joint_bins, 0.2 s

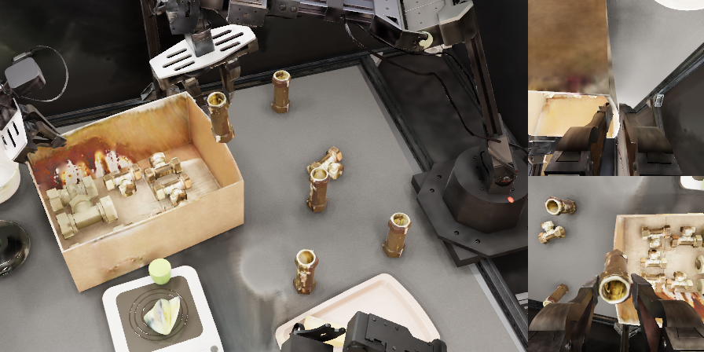R joints -18 22 -32 -4 106 62, 154 -53 245, 0 -12 -99, -16 98 -12, 29. L joints 61 -6 43 122 -36 -86, 271 194 122, 14 -67 -73, 98 19 1, 6. Camera -609 108 1022, 61 -19 -77, -29 -96 0

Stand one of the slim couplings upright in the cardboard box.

129 139 133 129 112 130 0 128 128 129 127 128 129 0
